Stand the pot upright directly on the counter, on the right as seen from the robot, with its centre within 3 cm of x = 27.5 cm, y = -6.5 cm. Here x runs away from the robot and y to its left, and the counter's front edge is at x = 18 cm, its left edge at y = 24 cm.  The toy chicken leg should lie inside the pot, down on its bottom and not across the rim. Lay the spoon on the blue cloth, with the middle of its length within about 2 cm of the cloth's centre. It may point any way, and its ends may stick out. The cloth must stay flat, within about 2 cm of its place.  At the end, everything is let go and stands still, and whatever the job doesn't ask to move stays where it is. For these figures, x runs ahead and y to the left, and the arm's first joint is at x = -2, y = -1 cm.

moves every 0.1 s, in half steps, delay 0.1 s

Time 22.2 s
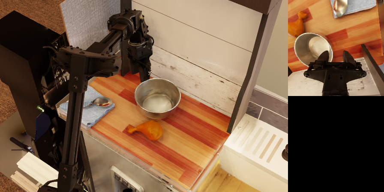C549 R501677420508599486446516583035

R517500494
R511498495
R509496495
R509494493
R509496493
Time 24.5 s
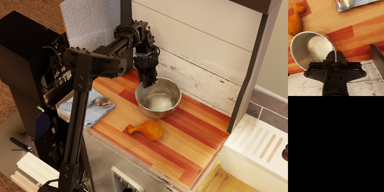C549 R504684419509599486445517582004

R498508498
R500490498
R500476498
R498460498
R498448498
R498458502
R500476504
R500486504
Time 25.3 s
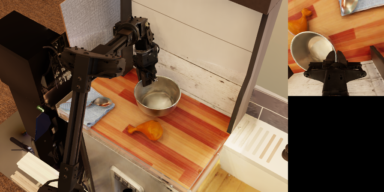C549 R504681417508598483445519581004

R500486504
R500486502
R500488502
R502490504
R500492502
R500496502
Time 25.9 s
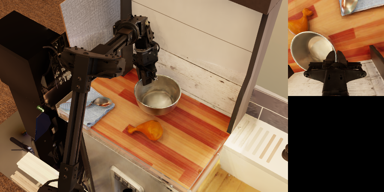C549 R504680417508598483445519581004

hold
hold
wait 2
R513488474500504500496
R524476451500506500497
R522476463502506500496
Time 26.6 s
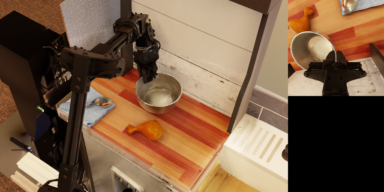C549 R505677416509598484445518582004

R527492454500510500496
R529498444500512500497
R536494433500516500497
R529494456502512500497
R527502456502510500496
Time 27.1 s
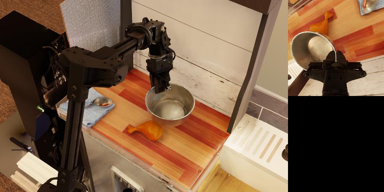C549 R512673403506598483454518587004

R530510446500508500496
R534510435500512500497
R527506456500510498496
R518520470
R513536476
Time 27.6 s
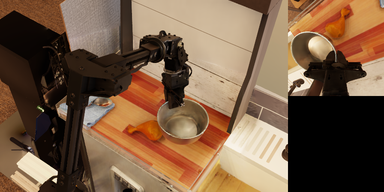C549 R519674393505598483461517591004

R509540475
R511536476
R508532481
R503522488
R499522492
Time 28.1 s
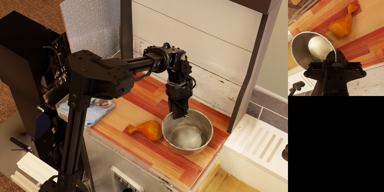C549 R522679389506599485461516591004

R499524494
R501526494
R499526492
R499526492
R499524494
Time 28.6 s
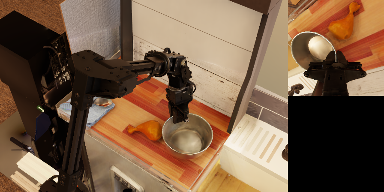C549 R522683389506599485461516591004

R499520494498500500524
R499512494500500500525
R497510494500500500517
R497510494
R498510496
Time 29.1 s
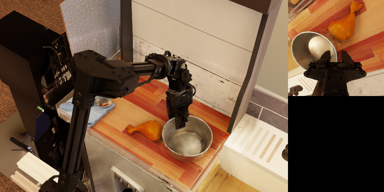C549 R522684388506599485461516590027

R500510496
R498506496
R500506498
R500504498
hold
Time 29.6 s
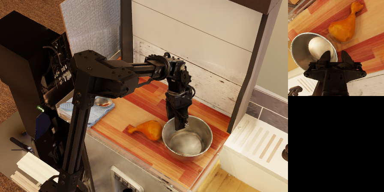C549 R522685388507599485460516590027

hold
hold
R490460513504508502500
R479422525506516503500
R454434520511520505500
R437454516516522500500
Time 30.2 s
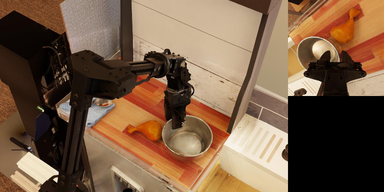C549 R520680387502599484467516593027

R431472508512516503500
R432496500508512503513
R442510501510512501513
R445512499508510501507
R452508500506506501500
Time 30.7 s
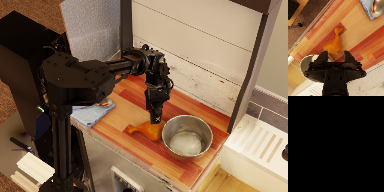C549 R507677388500600493483507598039

R466504502506504501500
R470504504506504501500
R474502503506504501500
R476502503
R478502503504504502500
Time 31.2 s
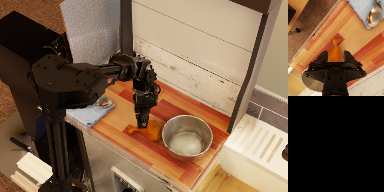C549 R501679387499600496488504599039

R478500503
R478502503504504500500
R478502505
R482500504
R488496503
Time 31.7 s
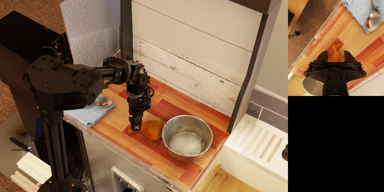C549 R497681387499600498492502600039

R493494505
R493496505
R493496505
R493496505
R494496503
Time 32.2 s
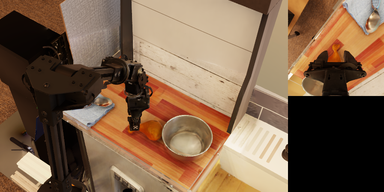C549 R496681387499600498491502600039

hold
hold
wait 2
R500530498
R500558496
R499556494
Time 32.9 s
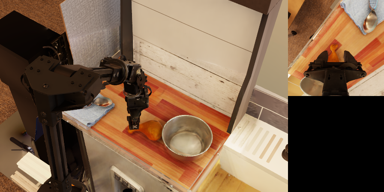C549 R496682388501600502491498600039

R497548492
R498528496
R500516496
R500508498498500502460
R500506498498500502460
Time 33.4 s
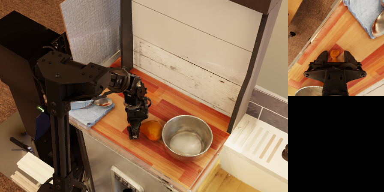C549 R496690387500600501491499600032

R500504498498500500475
R500504498498500500479
R502504498498500500479
R500504498498498500479
R496484500
R493464505
R489442509
R488428514
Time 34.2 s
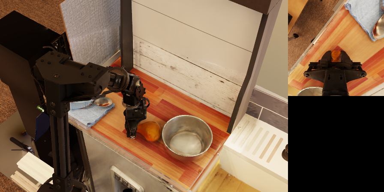C549 R494688386498600497492503600022

R494450513
R499476510
R502490504
R502492504
R502492504
R502492504
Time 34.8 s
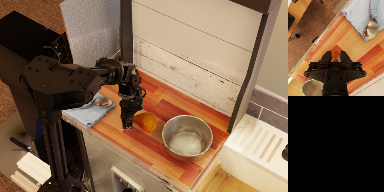C549 R493682387498600497491502600022

R500494504
R500496502
hold
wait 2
R513474494502500502490
R525450487
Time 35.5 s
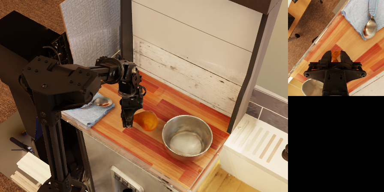C549 R493680387498600497492503600022

R548460482505502509490
R570482475506504519490
R571496471504506520490
R571510471504508518490
R569526468503506522490
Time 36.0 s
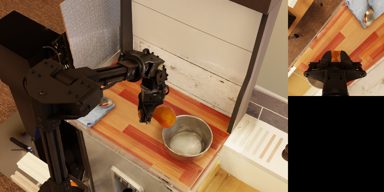C549 R504672384487599503489496599022

R567528468503506522490
R557532471502506520490
R544532477502506516490
R532530482502504514490
R526524485501502510490
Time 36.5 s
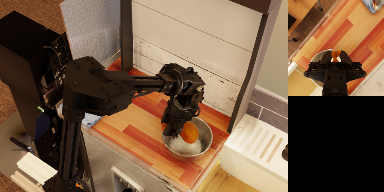C549 R516678379472596505492492599022

R522520485501502508490
R515514490501502506490
R509514493
R505516493
R505520493
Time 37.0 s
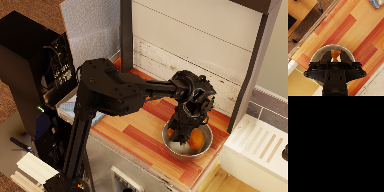C549 R519681378468595506492491599022

R509520493
R509520493
R509516495
R507510495
R505508495
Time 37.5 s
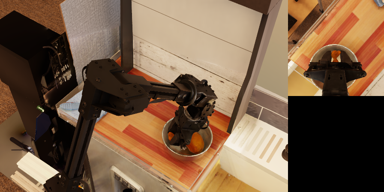C549 R519684377466594505492492599022

R505506495
R505508495
R505506495
R503504496
R502504498
hold
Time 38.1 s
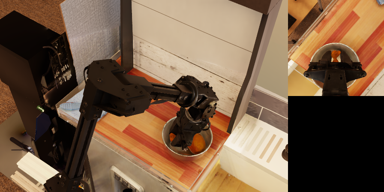C549 R520684377467594506492491599022

hold
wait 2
R500500500498500500514
R500500500500502500511
R500500500500502500509
hold
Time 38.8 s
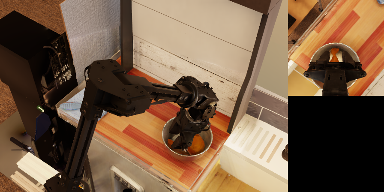C549 R520685377467594506492491599031

hold
hold
R502476500
R504452498
R512426497
R522410497
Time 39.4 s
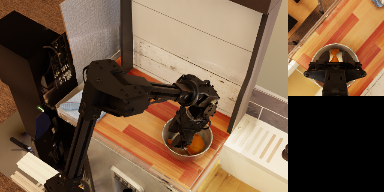C549 R520681376465593506492491599031

R524414497502500498520
R524424495500500498520
R514456496500500498511
R508482497
R502494496
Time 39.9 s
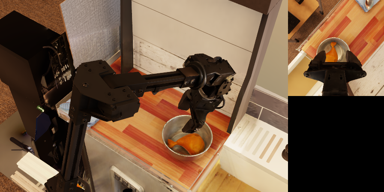C549 R525665376466594507492490599051

R500494498
R500494498
R500494498
R500494498
R500496500
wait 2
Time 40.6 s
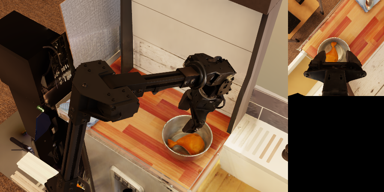C549 R525665376466594507492490599051

hold
hold
hold
hold
hold
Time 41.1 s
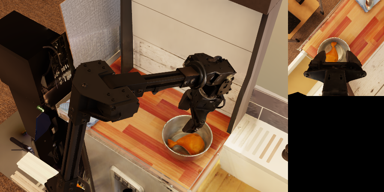C549 R525665376466594507492490599051

hold
hold
hold
hold
hold
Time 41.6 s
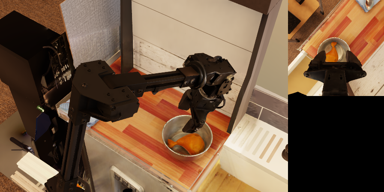C549 R525665376466594507492490599051

done
